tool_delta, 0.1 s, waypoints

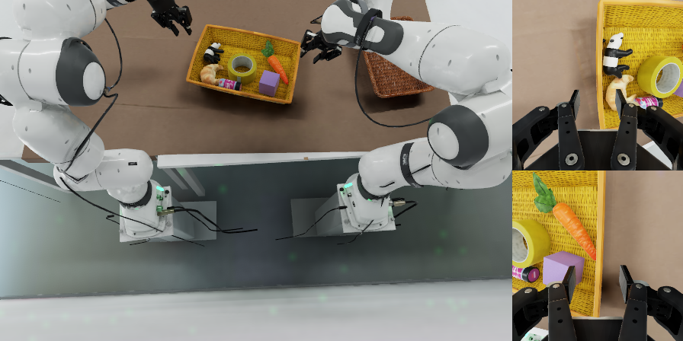R 192 876 679, -39 92 7, 90 40 -17, 51. L -251 873 779, 30 95 -7, 93 -31 -21, 51. Camera 1025, 1 96 29, 100 -1 0

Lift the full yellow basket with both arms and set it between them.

R497502498499500499499 L498499502501500499499
